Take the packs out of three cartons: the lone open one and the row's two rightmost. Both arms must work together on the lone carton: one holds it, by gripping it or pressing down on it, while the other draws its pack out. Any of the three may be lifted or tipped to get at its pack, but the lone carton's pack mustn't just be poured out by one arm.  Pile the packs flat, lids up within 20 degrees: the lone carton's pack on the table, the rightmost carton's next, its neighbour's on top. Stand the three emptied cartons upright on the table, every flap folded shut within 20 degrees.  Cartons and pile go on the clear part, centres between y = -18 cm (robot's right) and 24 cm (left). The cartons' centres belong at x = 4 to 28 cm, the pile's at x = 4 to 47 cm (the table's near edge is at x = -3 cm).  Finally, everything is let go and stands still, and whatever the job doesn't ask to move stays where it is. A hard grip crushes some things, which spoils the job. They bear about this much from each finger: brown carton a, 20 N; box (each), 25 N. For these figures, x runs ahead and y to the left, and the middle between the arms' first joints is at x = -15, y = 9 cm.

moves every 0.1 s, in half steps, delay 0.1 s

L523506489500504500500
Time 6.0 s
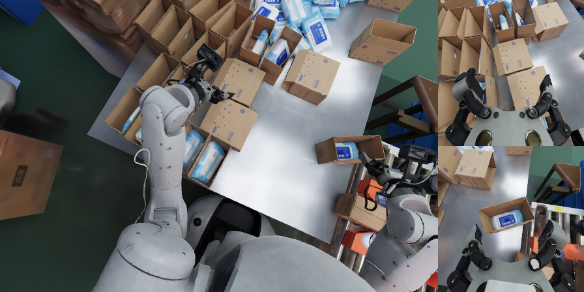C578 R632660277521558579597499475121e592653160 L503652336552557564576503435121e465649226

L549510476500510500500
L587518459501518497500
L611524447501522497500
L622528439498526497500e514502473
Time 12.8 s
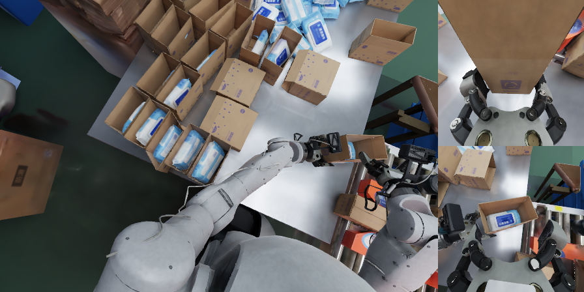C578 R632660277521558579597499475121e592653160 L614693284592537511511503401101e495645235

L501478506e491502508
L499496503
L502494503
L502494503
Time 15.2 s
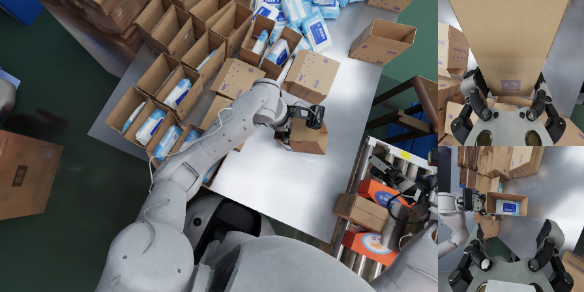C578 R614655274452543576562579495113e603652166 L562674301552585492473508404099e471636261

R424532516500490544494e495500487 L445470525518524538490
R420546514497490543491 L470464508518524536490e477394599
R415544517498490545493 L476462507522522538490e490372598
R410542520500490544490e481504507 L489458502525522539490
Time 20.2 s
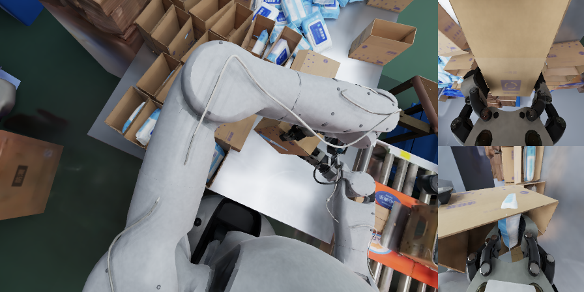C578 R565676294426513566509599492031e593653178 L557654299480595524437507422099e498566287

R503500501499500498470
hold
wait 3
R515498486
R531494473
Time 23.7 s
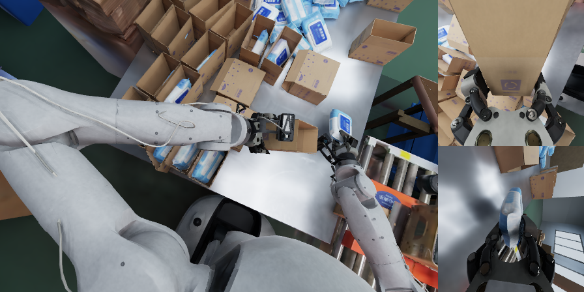C578 R622691304525548584531414539031e622643175 L541656289573567514501520402099e426576273

R500538523499492466490 L492518463487488466490e470530471
R499540514500496484490 L493516465486488464490
R500542507500498493490e476512514 L493516465486488464490
R498542504e474512511 L491518468487486466490
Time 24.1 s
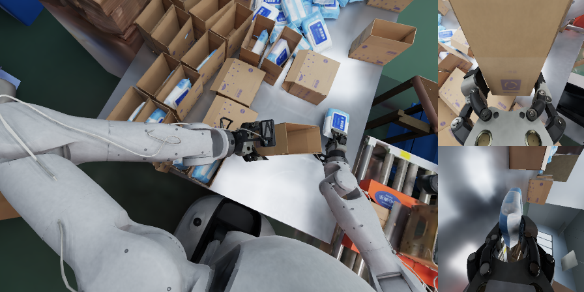C578 R622699308529544585514410541031e619644181 L540659284585549519514513402099e421581268

R500526500500502500529 L491518468489488465490
R500508500500500500529 L493518467489488465490
R499496503502500499523 L495512475491494480490
R501498502502500499506 L501506481493500492490
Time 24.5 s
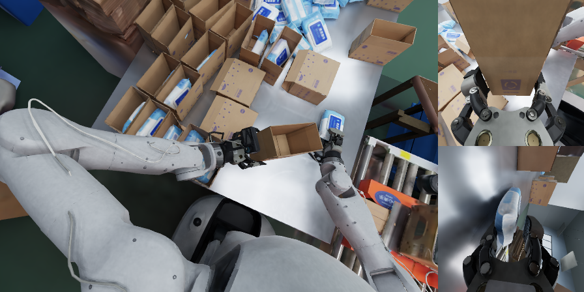C578 R622703308530544585514410542058e617645182 L538663280591533524524504403099e421585268

L505494493
L506494494
L506492494
L508492493
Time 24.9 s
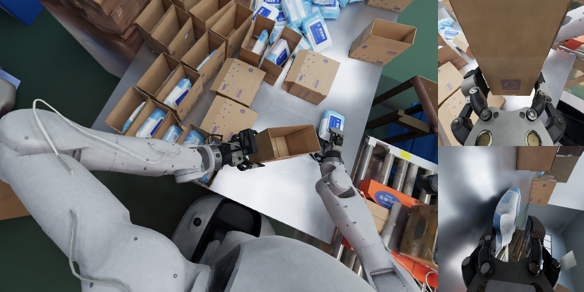C578 R622703308530543585514410541059e617645182 L538663280592532524525503403099e422586268

L504494495
L502496496
hold
hold
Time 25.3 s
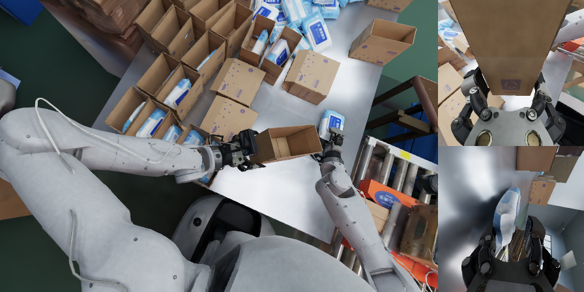C578 R622703308530543585514410541059e617645182 L538662280592531524524503403099e422586268

hold
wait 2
R501500497487500505509
R500502496476500510509
R503494498468502512519
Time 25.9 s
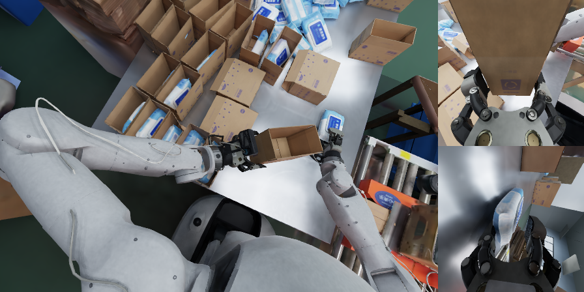C578 R621704307528553580517415550066e618645183 L538662280592531524524502403099e422586268

R502496496461502513515
R500490500462500515522
R497492499461500516515
R497486490472502512514
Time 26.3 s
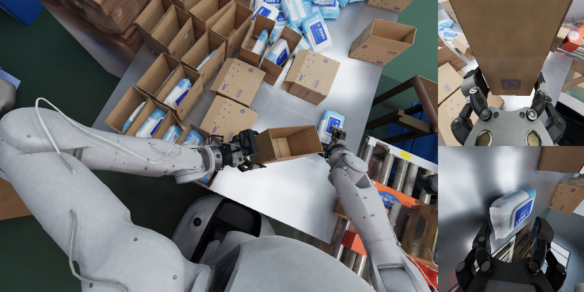C578 R621705304521577560525437573093e619643188 L538662280592531524524502403099e422586268

R493478483482502508508
R496464470489500504500
R505442465
R527416466508512514482e540488458
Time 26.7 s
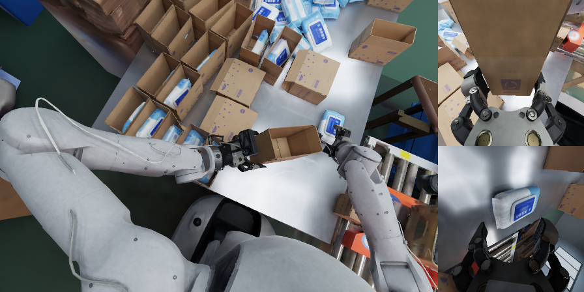C578 R621697300519583553528444578100e620642188 L538662280592531524524502403099e422586268

R544398472513526527482e543484459
R565380481518536536462
R564376486522544545471
R564376486523546547460 L527504494
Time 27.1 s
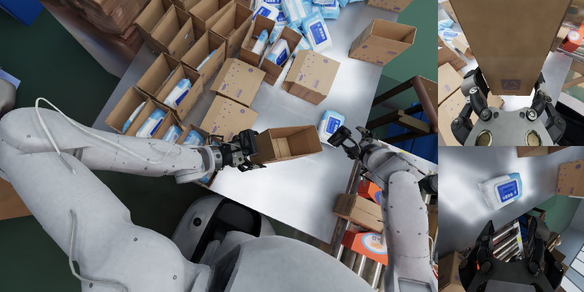C578 R630674295510580559561448560059e626640182 L538662280592531524524502403099e424587270

R560378488523546547469e513492490 L555506487499496498490
R560378488523546547460e517488497 L587508475500496496490
R565374488522544545468 L606512468500496496490
R540422493513526527482 L613514464500496496490
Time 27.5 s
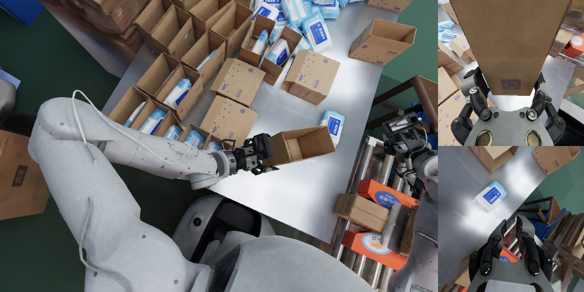C578 R642650293505572569591469526001e627639180 L554663276592529528528502404099e435595277

R511474498506506506500 L613512467499496494490e590582519
R495502499e524484486 L613512467499496494490e586586505
Re531478482 L612512470499492494490
R504502495 L611514468499494494490
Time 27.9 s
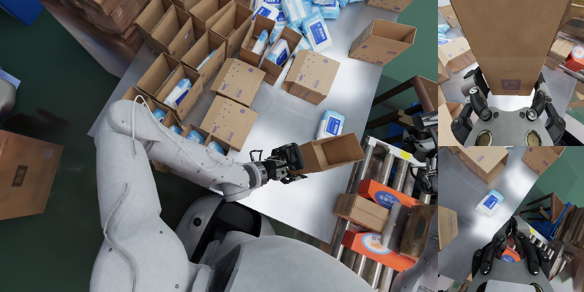C578 R643646293505570571593471523000e629638180 L577666270591526532533501406098e455610280

L609516469499494494490
L597524476500494496490e581570464
Re525480488 L586532478500494496490e570570453
Re529476486 L564554486500494493490
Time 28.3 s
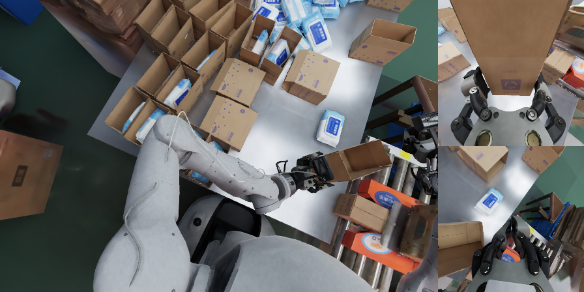C578 R643646293504570571593471523000e631636179 L598670264591522535536499407098e472623275

R503502498 L546568487502496492490
L519588496501498495490
L502596499501498495490
Re522480490 L493588504e506544443
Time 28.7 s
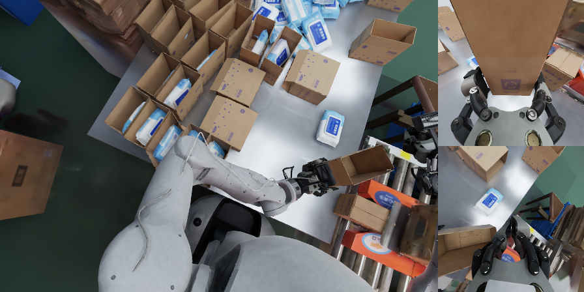C578 R643646293505571571593470523000e634634177 L604685263592515536537498407098e480633265

Re523478489 L494570501e507534452
R505500497 L498552504
L498546504
L498526501502500499523
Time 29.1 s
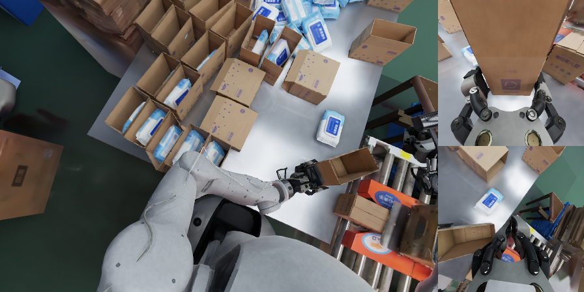C578 R643646293505571571593470523000e636632176 L603697262592516537538498407098e482638258

L498510504502500499523
L499504503500500500516
hold
hold
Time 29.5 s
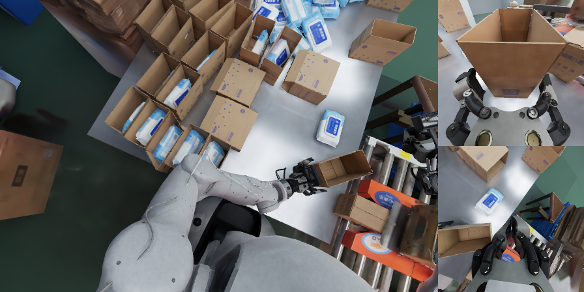C578 R643646293505571571593470523000e636632176 L603698263592515537537498407119e482639257

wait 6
L485498495497500511500
L471494489493500520500
L462478483492502523500
L457470481490502527500
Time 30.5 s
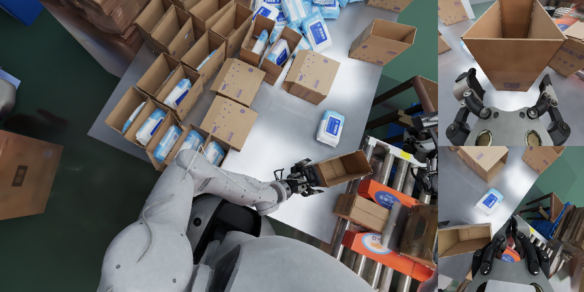C578 R643646293505571571593470523000e637631176 L598698261589528537538500408119e478635262

Re513486495 L473436486491502517500
Re517484493 L489406493497500506500
R503502498 L499388498e474468531
L503384498e476472526
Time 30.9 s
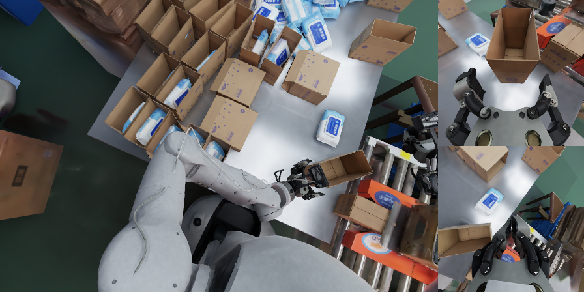C578 R643646293505571571593470523000e638630175 L593683259586538535538500407119e472627272

L489392504498500504495
L472406504496500509494
R480508486492500502500 L441432506492500518484
R459518473483500503500e513484499 L418456506488500528484e440452523
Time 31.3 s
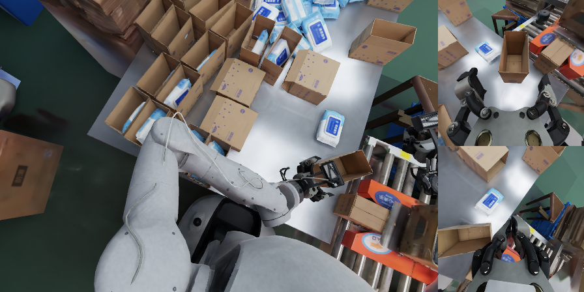C578 R642647291505572569593472523000e638630176 L587665259582547534538500408110e465619278

R427528457472496504500e516482507 L390478510484498537484e422452513
R409536442464496505500 L374490511482496541484
R399538441462496506500 L375496512480496542484
R392538442462494506500e539440528 L386498515479494540484
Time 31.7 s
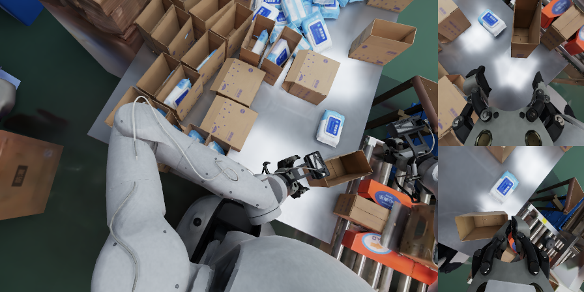C578 R625655280500587549594483530000e641625179 L562664261562574526540499408086e452608281

R398538439463494503500e558404536 L400500523476488535484e435472484
R416536435462494499500 L410502529474484531484e440486477
R415534438462494502500 L406510522471478526484
R409536439463496503500 L403512517469474523484
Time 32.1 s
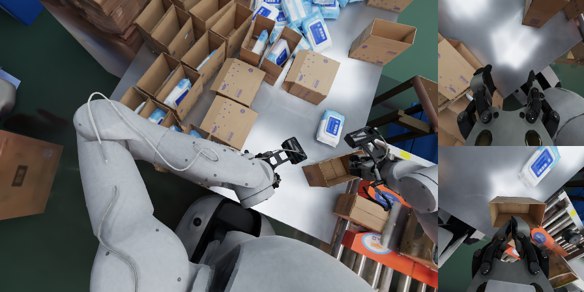C578 R602663266494597522593498536000e647612187 L541666265540590515550492414064e439601278

R450520469478498499500 L396516505468470521484
R487504494495498499500e506462522 L394518501467466519484
R504498502e510464506 L390520485464464518489
R509500499 L388520479466464517495
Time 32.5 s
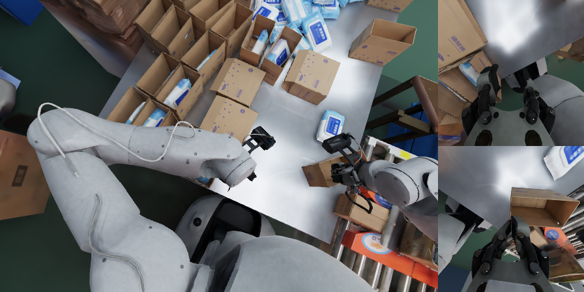C578 R595665262493599513593502537000e648604194 L520669264525597498571481432043e426594269

R506500499 L389522472466464517500
L390522467464464518500
Re506472506 L436514482481478511500
Re506472506 L479504500495492503500
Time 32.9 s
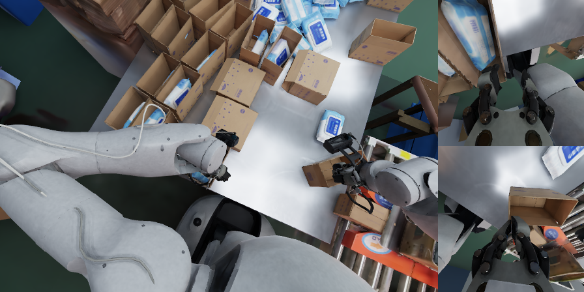C578 R595666262493599513593502537000e649602194 L501673259516597482586477454043e416586261

R505498501 L499500498
hold
hold
hold
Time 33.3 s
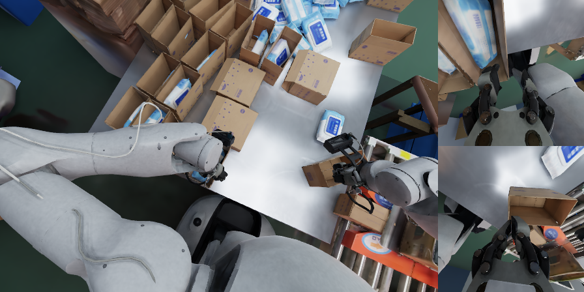C578 R596665262494599513593501537000e650600195 L501673259517597481586476454043e415585260

hold
hold
hold
hold
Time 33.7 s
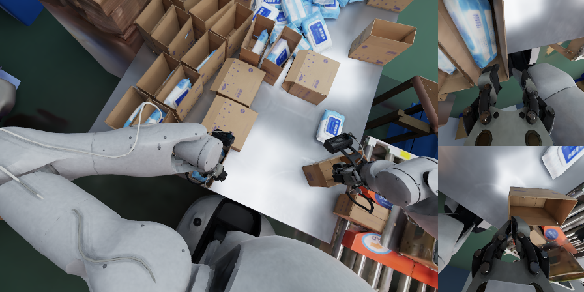C578 R596665262493599513593501537000e649600195 L501673259517597481586476454043e415586260

hold
R474532487 L504534500500498500500
R447562477 L508570498500494500500
R453576474 L505576493
R473574486e490514515 L500566493
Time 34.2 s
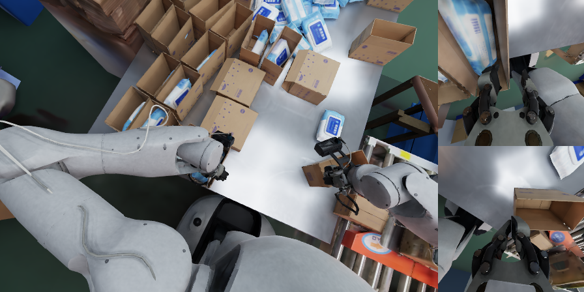C578 R589675259493599514593501537000e648602196 L502683259517597482587476457043e417590262

R514550501e501494502 L506556494
R545524511 L508548493
R557516518 L518526487
R555522515 L526510485
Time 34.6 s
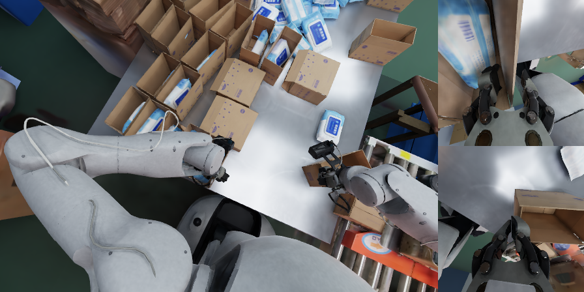C578 R595682261493599513593501537000e648603195 L504692258517597482587477457043e421596264

R545528511 L532502484
R540534509 L532500484
R523522503 L521498488
R509510499 L509498495
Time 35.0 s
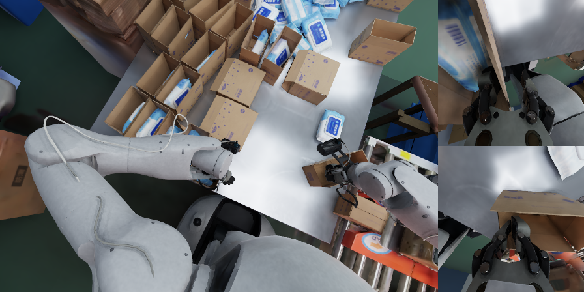C578 R603687263493599513593501537000e649603194 L509692255517597482587477457043e423600265

hold
hold
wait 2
R522464506 L498474501
R542426513 L492448502
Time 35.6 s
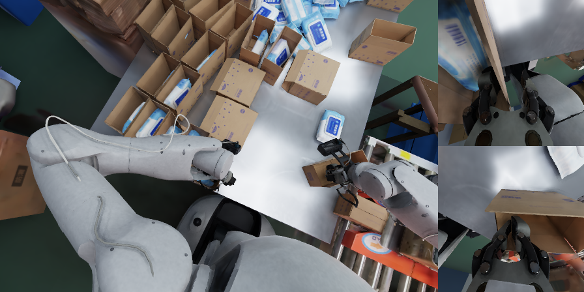C578 R604686262493599512593502538000e650602193 L509691254517597481587476457043e422598265

R566420526 L487420510
R577438529 L483404515
R597466532 L483420515501506486500
R609484536 L482442513499512470500
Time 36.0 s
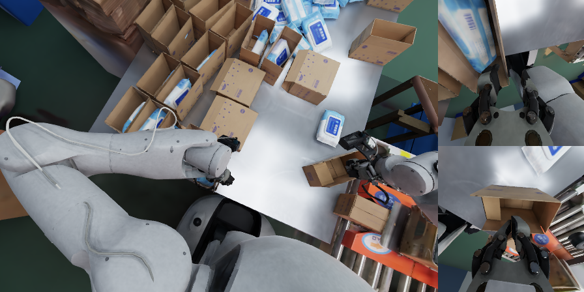C578 R619674268493599513592502539000e652597190 L506674255521596480584471454043e417587260

R613494536 L468470489498514457500
R612494537 L463488464498516448500
R581518527 L455500450503512450500
R548542519 L455504459515506450500
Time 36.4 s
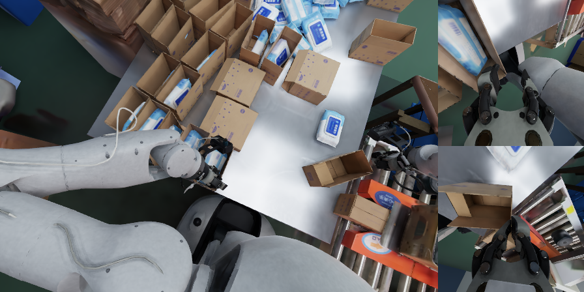C578 R640675275494599514593501537000e652596190 L502668250554581477560444443043e409571247

R495544499 L456504463524498454500
R461532485 L457506465530492457500
R444524484 L459504461538486466500e507472496
R446524483e500502500 L462504462542478473500e504494511
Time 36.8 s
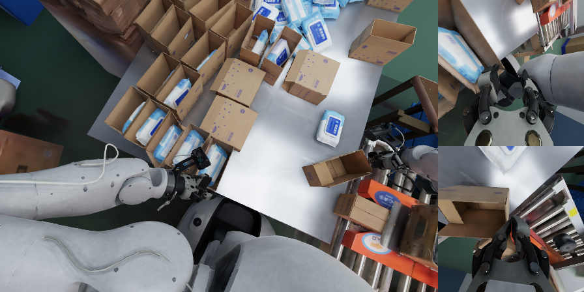C578 R636682273494599513593501537000e651598191 L496668245579561498542444429043e408562241

R451532482e499504503 L464500458546474480508
R456534484 L466502457547470489508
R474522492 L470502457544466500527
R489508497 L473502458541464506523
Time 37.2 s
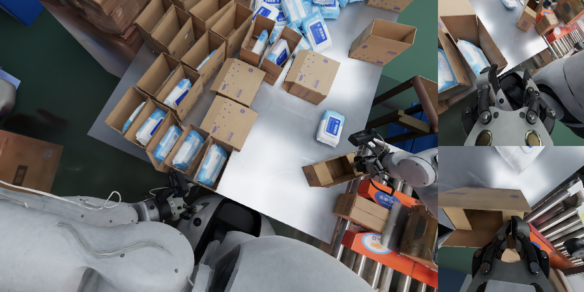C578 R628688270493599513593502537000e651599191 L490667241580547539555470422058e408571245

L478508462537464511537
L482516464533464513526
L490534471529468506527
L496550481526472501515
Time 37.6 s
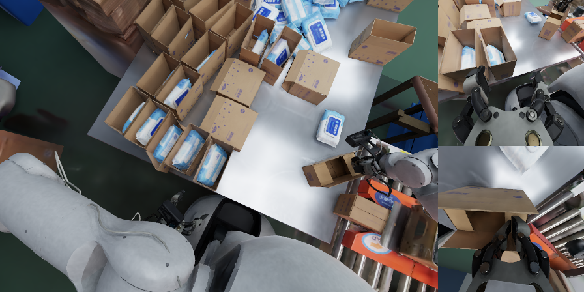C578 R627688271493599513593502537000e651600191 L486670236563537569575494434099e410596245

L490572503527470498510e489578365
L488590511527470494500e504582356
L486606520525472492500e525586360
L488602519524476493500
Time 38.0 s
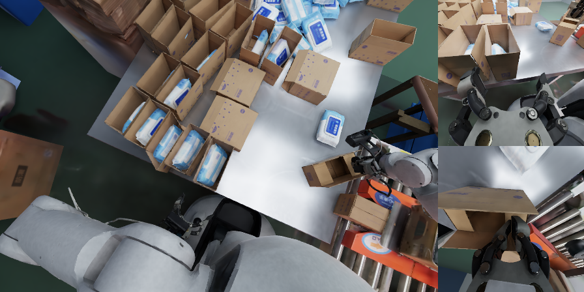C578 R627688271493599513593501537000e651600191 L486686239551520584586499448108e414614224

L496596521523480491500
L499594522522480490500
L495556515512488497500
L491520505504494502500
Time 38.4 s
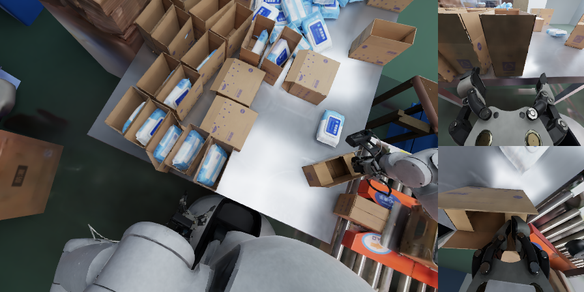C578 R627688271493599513593501537000e651600191 L487702243541505591591498459108e424627205

L494504501
hold
hold
hold
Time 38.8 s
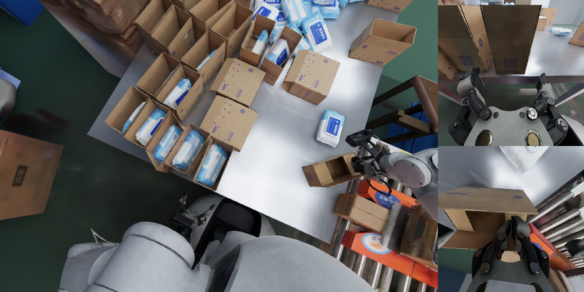C578 R627688271493599513593501537000e651600191 L486702243541505591591499459108e426628204

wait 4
L510502522
L521506544500502500500
L525502555
L525500550e501500495
L523498547e504500486
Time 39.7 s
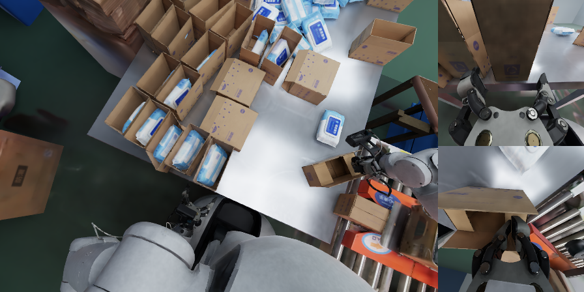C578 R627688271493599513593501537000e651600191 L491703252543505590590499457108e426629206

L514500548
L509500527
L506496510
hold
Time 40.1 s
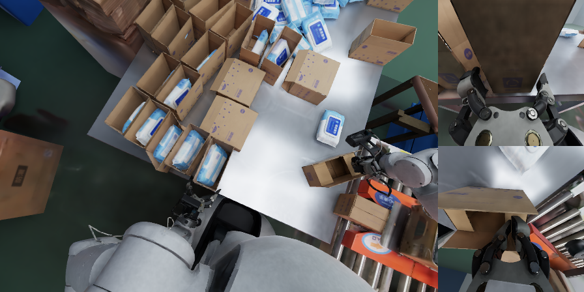C578 R627688271493599513593501537000e651600192 L493703257542504591591499458108e427630206

hold
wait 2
R489460509 L501500502498500501492
R476420519 L501500502500500500492
R452420542 L500500500500500500484
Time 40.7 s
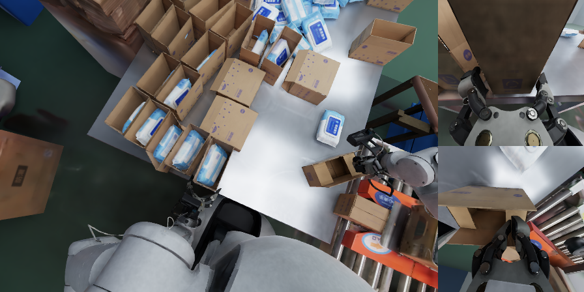C578 R626680272494599512593501536000e650598194 L493703258542505591591499458102e427630206

R438444552 L499502498500500500484
R423476559 L500502500500500500484e502496480
R417496564 L500500500500500500492e503496477
R442532540 L496500500498498501492
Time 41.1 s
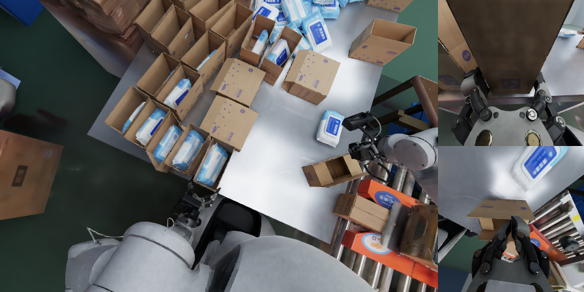C578 R613674284494599514593501536000e647597202 L493703258542504591591499458098e427629204

R471556514 L498502501498500501492
R504548470 L502490492498502501490
R513524439 L507478484495502503490
R521518432 L520468475495510503490e473468486
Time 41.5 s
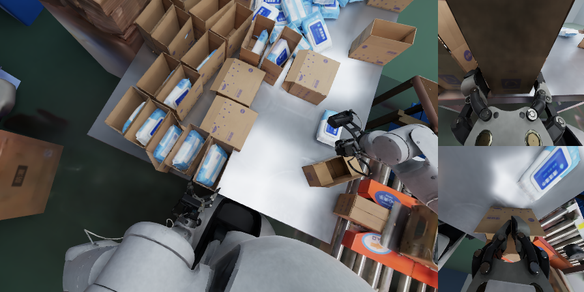C578 R610680281493599514593501537000e645600204 L493702256542508591591500458098e425627204

R523524436 L532462468494518501490e471466494
R518532443e520496458 L537470472497526502490
R517538449e515498466 L545480474500534500490
R509524467 L553484481503536501490
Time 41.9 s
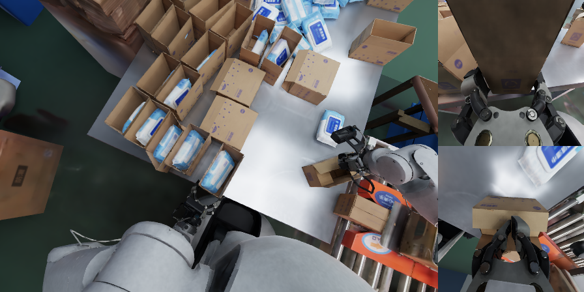C578 R614686271493599514593501537000e649599196 L500698249557512581582499443098e420622207

R503510485 L558484489504536502490
R503464482 L569480504511532507490
R510424469 L578476515516528512490
R519426450 L588470532522526515490
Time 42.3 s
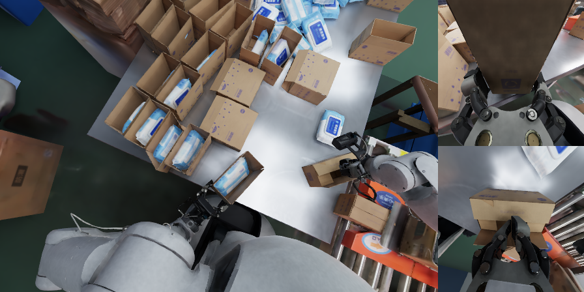C578 R615680266493599512593502537000e652597190 L512697248573514567567508426098e418622215

R524448433 L594468543527524519490
R529482414 L591468553531518521490e516518532
R529502411 L586468556532514523490e519520524
R517536442 L575470565534506527490
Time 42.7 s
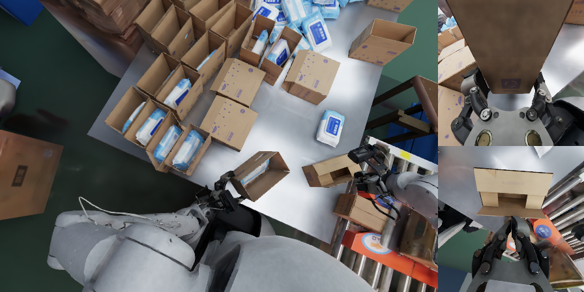C578 R620674252494599514593501537000e655593178 L529694257579518559551533421098e421626224

R505558476 L570470573538502529490
R489542518 L564474571540500530490
R480520549 L559476577542496533490e540536505
R475514561 L554478582542492533490e546540496
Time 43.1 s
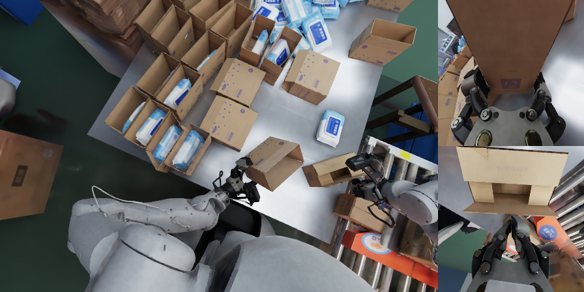C578 R619681254494599513593501537000e655595178 L540693271574522563537565434098e428632229

R477518555 L548478587542488533490
R480528546 L544484592542484536490
R482534541 L543484593541482534490
R489524520 L540486597538480533490
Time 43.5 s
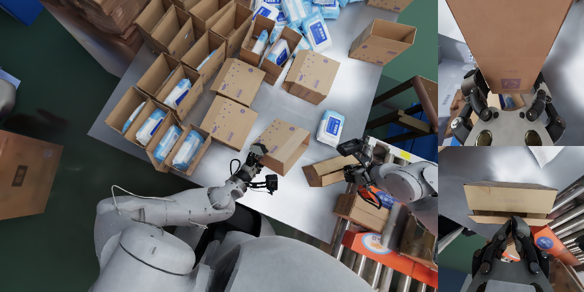C578 R616686265494599514593501536000e652598188 L548693288562521576521588458098e440640230

R492510502 L536490602537476536490
R498504497 L533490605537474536490
R498504497 L531490605538472533490
R498504497 L518488566524482518490
